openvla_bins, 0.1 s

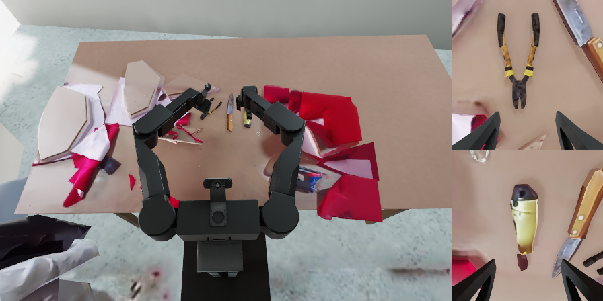R 112 -224 1353, 2 31 95, -100 4 0, 69. L -121 -232 1368, 20 18 96, 83 50 -27, 57. Camera 1201, -2 -47 -88

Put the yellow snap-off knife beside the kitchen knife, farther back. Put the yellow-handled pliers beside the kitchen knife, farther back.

128 127 127 128 128 128 180 128 129 128 127 128 128 149
